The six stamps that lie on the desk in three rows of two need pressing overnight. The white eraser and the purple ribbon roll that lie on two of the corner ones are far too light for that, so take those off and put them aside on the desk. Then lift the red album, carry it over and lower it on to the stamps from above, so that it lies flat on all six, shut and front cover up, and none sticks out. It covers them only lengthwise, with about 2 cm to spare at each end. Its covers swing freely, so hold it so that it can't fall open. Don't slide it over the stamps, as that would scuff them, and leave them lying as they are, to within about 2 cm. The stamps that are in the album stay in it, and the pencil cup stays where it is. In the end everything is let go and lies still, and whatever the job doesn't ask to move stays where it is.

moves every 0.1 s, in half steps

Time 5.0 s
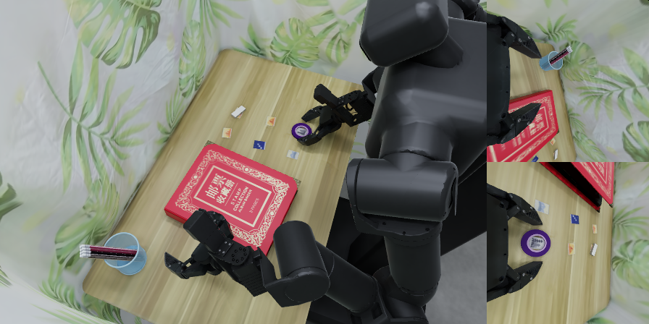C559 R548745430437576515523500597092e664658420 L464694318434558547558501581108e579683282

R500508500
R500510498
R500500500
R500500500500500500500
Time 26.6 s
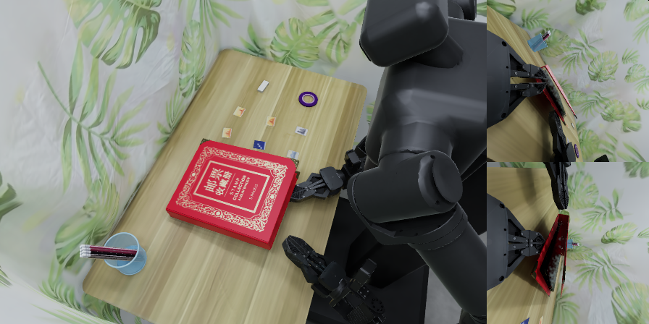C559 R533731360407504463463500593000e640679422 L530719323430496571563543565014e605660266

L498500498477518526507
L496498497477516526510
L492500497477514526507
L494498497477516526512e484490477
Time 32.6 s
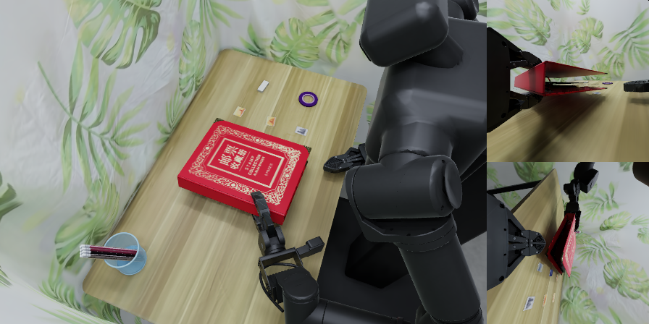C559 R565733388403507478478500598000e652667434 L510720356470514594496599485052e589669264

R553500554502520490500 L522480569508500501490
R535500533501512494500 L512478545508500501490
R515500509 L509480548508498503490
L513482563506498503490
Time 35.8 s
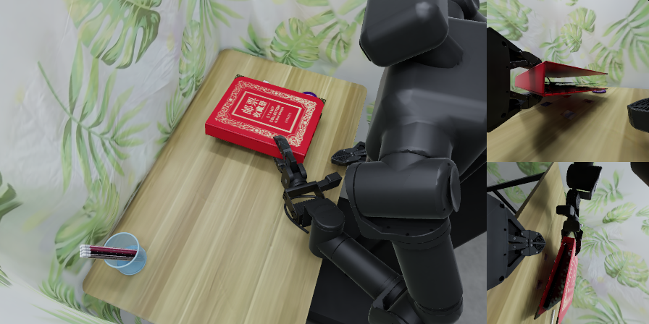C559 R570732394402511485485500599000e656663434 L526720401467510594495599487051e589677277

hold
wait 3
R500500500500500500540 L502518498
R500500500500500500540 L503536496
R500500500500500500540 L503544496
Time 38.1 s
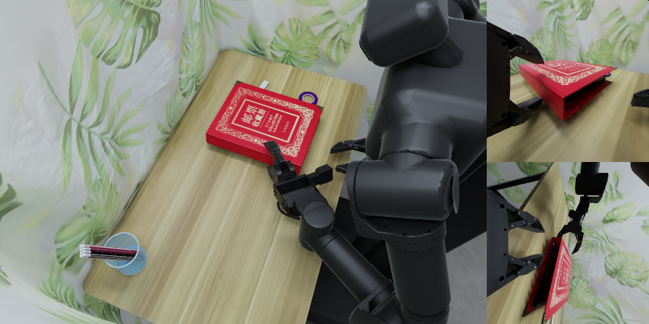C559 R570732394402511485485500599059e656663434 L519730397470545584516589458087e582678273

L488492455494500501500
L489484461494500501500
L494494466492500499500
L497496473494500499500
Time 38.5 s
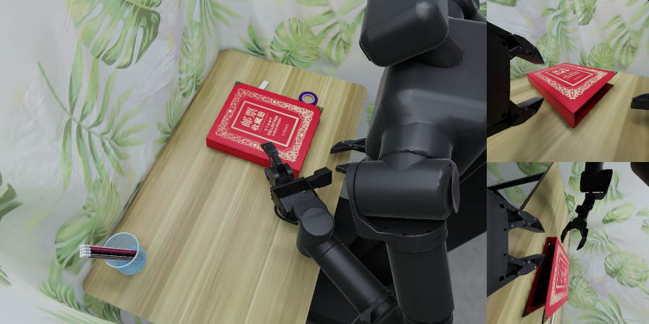C559 R570732394402511485485500599059e656663434 L517723392470544585515590459087e580675268

L498502475494502499500
L500506478492502499500
L497508481492500499500
L499508484494500499500
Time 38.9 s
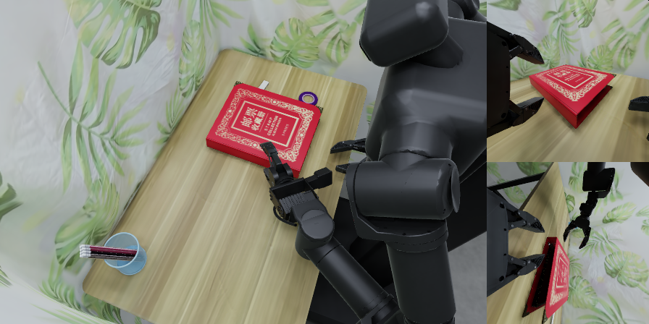C559 R570732394402511485485500599059e656663434 L516720390471544585515590459087e580674266

L499510482492500499500
L501510482492500499500
L501510482494500499500
L499514484494500499500
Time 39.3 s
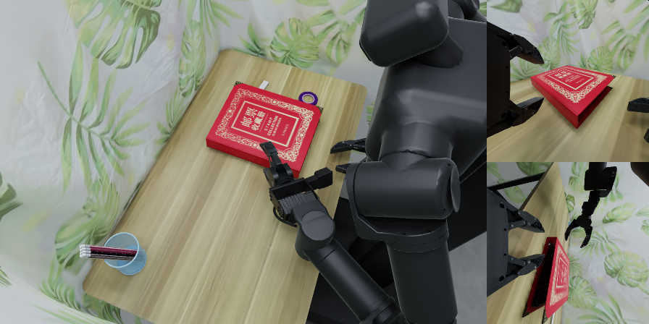C559 R570732394402511485485500599059e656663434 L516719389471544585515590458087e580673264

L501518486494500499500
L502518488494500499500
L502520488492500499500
L502520488492500499500
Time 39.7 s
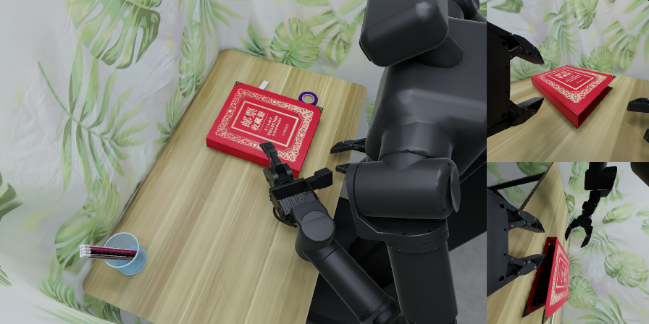C559 R570732394402511485485500599059e656663434 L516719388471545585515589458087e580673264

L500520488494500499500
L499516492
L501510496
L502504498
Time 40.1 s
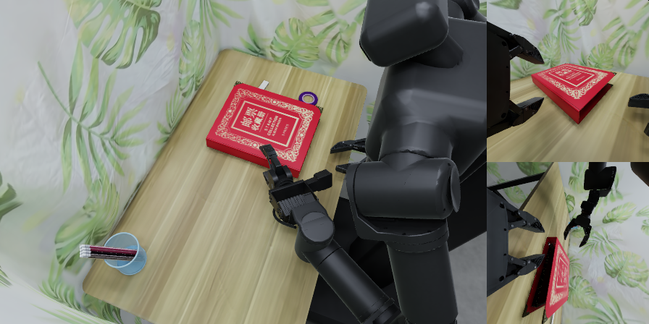C559 R570732394402511485485500599059e656663434 L516721387471546584515589456087e579672264

L502502498
hold
hold
hold
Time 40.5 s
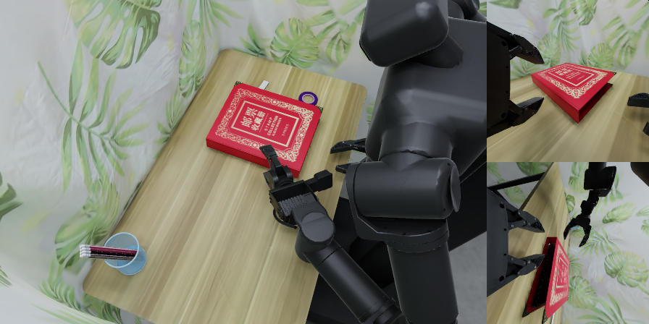C559 R570732394402511485485500599059e656663434 L516721387471547584516588456087e580672264

hold
hold
hold
hold
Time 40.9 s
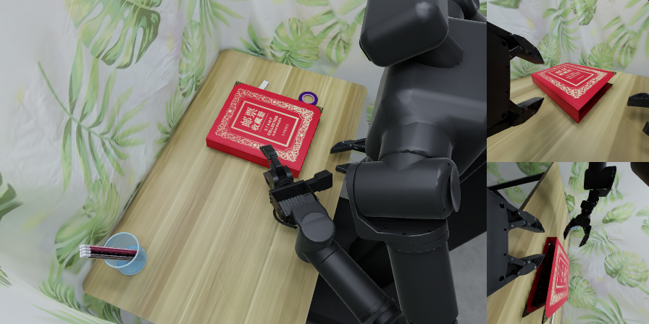C559 R570732394402511485485500599059e656663434 L516721387471547584516588456087e580672264

hold
hold
hold
hold
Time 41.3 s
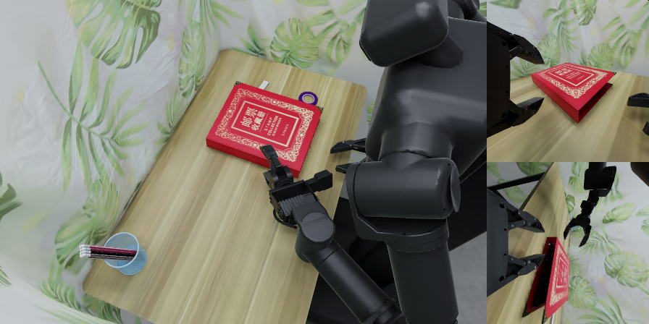C559 R570732394402511485485500599059e656663434 L516721387471547584515588456087e580672264

done
